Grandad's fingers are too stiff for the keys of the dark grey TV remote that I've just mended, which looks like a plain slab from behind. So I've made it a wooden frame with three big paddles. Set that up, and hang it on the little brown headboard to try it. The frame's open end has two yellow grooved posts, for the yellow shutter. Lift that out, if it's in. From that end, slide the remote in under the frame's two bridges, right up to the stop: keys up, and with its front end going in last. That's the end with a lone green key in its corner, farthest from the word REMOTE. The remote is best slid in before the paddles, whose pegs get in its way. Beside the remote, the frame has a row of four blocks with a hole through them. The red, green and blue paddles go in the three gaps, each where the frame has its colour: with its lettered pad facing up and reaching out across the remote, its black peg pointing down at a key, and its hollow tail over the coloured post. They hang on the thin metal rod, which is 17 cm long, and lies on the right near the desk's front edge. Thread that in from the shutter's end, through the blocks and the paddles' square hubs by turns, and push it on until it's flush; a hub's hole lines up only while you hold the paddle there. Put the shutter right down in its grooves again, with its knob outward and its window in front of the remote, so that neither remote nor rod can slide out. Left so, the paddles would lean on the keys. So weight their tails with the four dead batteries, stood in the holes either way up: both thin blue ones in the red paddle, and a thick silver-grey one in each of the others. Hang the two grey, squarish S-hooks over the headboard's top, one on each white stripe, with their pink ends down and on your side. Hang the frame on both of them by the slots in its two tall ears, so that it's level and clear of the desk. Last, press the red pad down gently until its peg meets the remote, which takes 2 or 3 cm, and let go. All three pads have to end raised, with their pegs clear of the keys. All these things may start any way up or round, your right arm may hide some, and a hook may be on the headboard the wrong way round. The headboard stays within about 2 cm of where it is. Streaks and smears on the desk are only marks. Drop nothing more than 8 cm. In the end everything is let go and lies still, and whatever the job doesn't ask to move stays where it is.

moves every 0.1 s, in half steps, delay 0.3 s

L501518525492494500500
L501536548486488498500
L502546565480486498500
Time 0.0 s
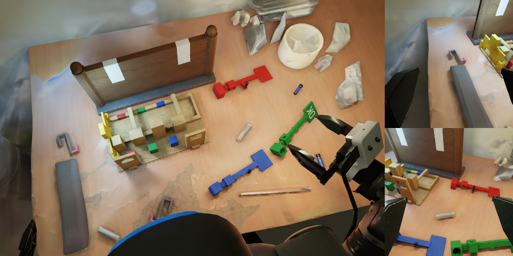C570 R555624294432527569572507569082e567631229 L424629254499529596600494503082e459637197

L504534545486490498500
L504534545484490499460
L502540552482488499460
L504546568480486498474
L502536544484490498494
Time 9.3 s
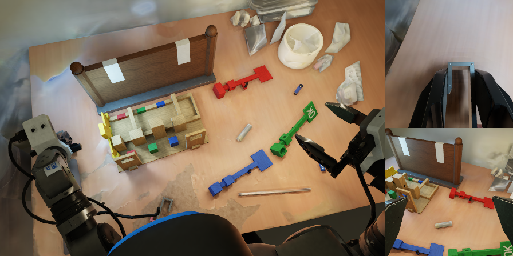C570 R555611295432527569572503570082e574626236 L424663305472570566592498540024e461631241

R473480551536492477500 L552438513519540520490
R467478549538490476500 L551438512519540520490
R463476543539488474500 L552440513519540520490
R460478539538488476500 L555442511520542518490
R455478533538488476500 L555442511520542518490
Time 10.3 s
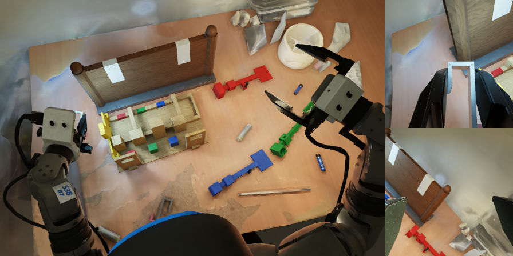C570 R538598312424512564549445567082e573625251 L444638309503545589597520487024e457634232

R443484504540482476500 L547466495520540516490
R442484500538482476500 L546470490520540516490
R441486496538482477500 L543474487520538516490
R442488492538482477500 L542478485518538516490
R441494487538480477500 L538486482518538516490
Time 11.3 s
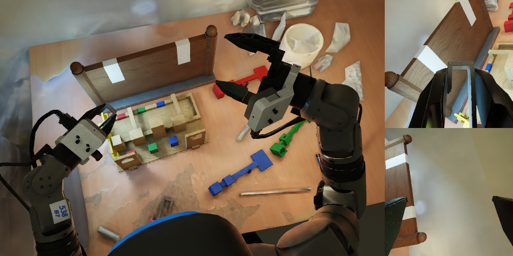C570 R512593311411509544505405530082e569623263 L466626305551526582563554444024e452633226

R450512471535476479500 L531510465520538516490
R452514470535476479500 L529512465519538514490
R457520469533474478500 L527516462519538514490
R459522468534474476500 L527518462519538514490
R462526466534472476500 L527516462521538514490
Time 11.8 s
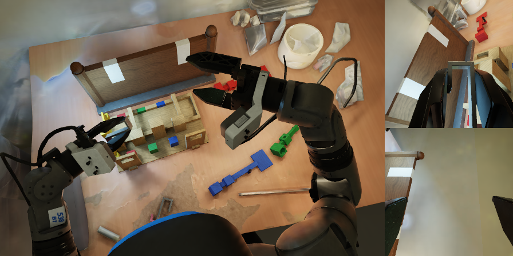C570 R501596304406515530485401503082e567621268 L474628298571523567536569438024e451633225

R466528465534472476500 L527514462521538514490
R470532467532472476460 L527516462519538514490
R474536468530472475460 L527516462520538512490
R478538467530472475467 L529516463520538512490
R482540468530472475486 L529516463520538512490
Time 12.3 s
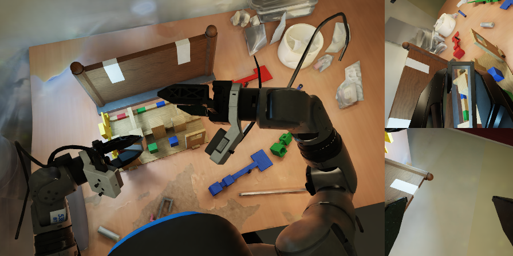C570 R493603297405528514469408475067e564619272 L481632289585526545507581441024e450632226

R488542470528472475495 L517510476513524506490e489486509
R491546473528472475500 L505502491506510500490e485486502
R499548475526470474500
R503548476527470472500 L499494504502498494490
R506546479524472474500 L496492505501496496490
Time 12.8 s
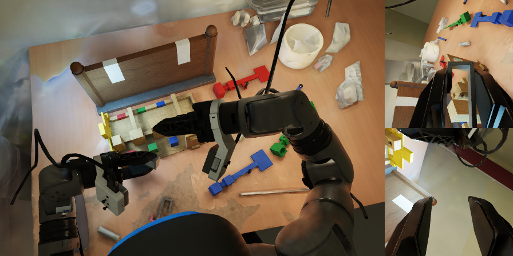C570 R490612290410543503461421452034e563617275 L486636282591530528486586451024e450631229

R506540485521478477500 L495492505501496496490
R507532490518482482500 L495494505
R503516497512488489500 L495496505
R502512499511490491500 L495496505
R502510501510492493500 L495496505e490494497
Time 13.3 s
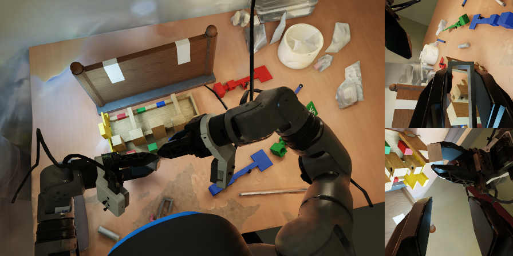C570 R491623284421560493459439433034e561615277 L487636282592530526486586452024e449629229

R502510499510492493500 L495496505e490492497
R502508501508494494500 L495496505
R499506502508494494500 L496496505
R499504502507494496500 L494496507
R499502502507494496500 L492494506
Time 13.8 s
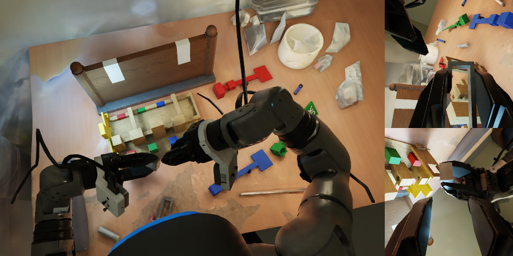C570 R492627282427567490460446426034e560614278 L487636282592530526486586451023e448629229

R499502502507496496500 L492496506
R499500504507496498500 L492496506
R498498506506498500500 L494494507
R496494505 L494494507
R495492505 L494494507
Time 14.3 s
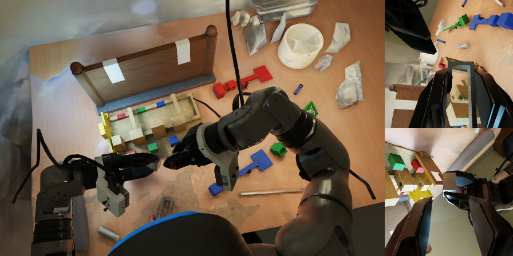C570 R493630281430571489461450423034e560614278 L487636282592530526486586451023e447629229

R495490505 L494494507
R495490505 L494494507
R495490505 L494494507
R495490505 L494494507
R495490505 L495494505
R496494505 L498496501
R497496503
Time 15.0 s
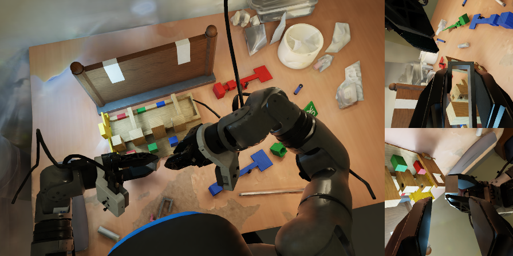C570 R493630281431571490461451422034e560614278 L487636282592530527486586451023e447629229

R499496504
R499496502
R499496502
hold
hold
hold
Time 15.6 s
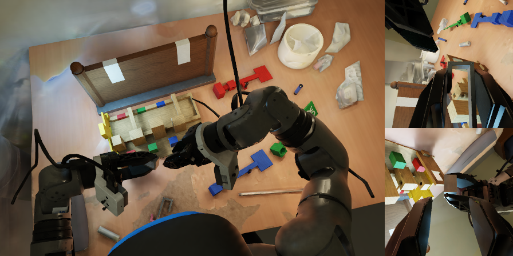C570 R493629282430571490461451422034e559614279 L486635282592529528487587452023e447628229

hold
R485508500
R475516499
R473522501
R481522501
R485520500
R491514502
R492514500
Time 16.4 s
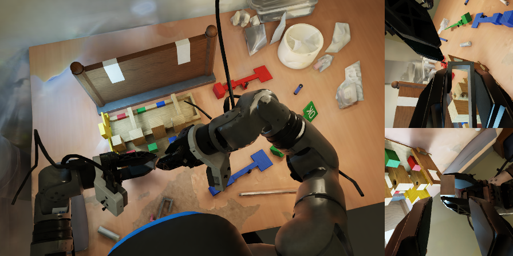C570 R488631281429570490462451422034e556616279 L486635282592529528488587452023e447629229

R492514498e497496503
R490514497e497496503
R492512498
R490510497
R490512497
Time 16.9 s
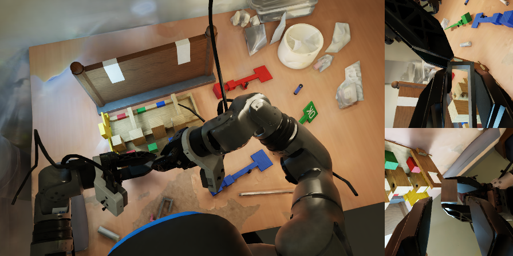C570 R487634281430571491461451422034e554618278 L486635282592529528488587452024e447629229

R492510498
R497508497
R499506498
R499506496499498498465
R499506496499498498465
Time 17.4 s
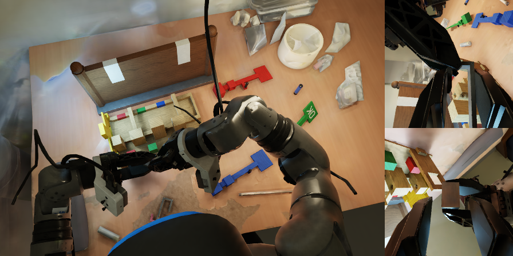C570 R485635281429570491461451422034e553618278 L486635282592529528488587452024e447629229

R499504496501498498481
R501504498501498498484
R501504498501498498484
R501504498501498498484
R501504498
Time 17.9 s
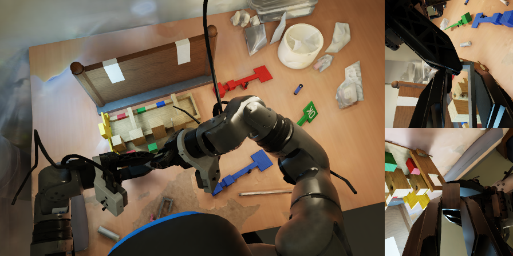C570 R485635281430571491461452422016e553618279 L486635282592529528488587452024e447629229

R501504498
R501504498
R501504498
R501504498
hold
L502500501500500500514
L502500501501500498513
L502498501501500498510
R499496502
R499496502
R499496502
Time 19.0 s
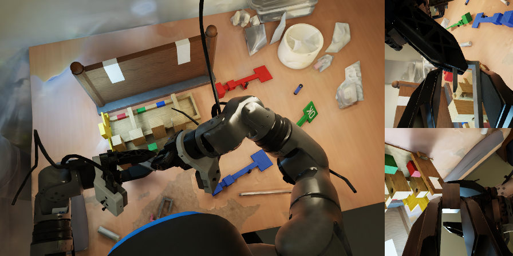C570 R485636281431572490462453421016e553618279 L486635282592528528488587452035e447628229

R515478504484510504490 L487494496
R533458507472518504490 L473484492
R534454505460520507490 L460474487500496500500
R523460498460520509490 L457466482503494497500
R515474500458520509490 L492470485507482490500
R512480503458522509490 L523478492511470484500
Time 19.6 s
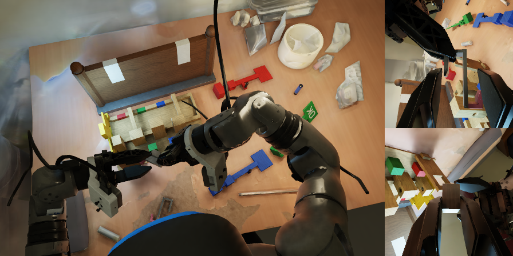C570 R490632282430570488456444430016e558615278 L482633281591528529489587452035e446628226

R507484504458522509490 L542488499515464485500
R507486504460522507490 L545488504518462488500
R505488504460522507490 L534492504518460488500
R503492503460522507490 L524498503515460490500
R501494502473514507490 L508508500515460490500
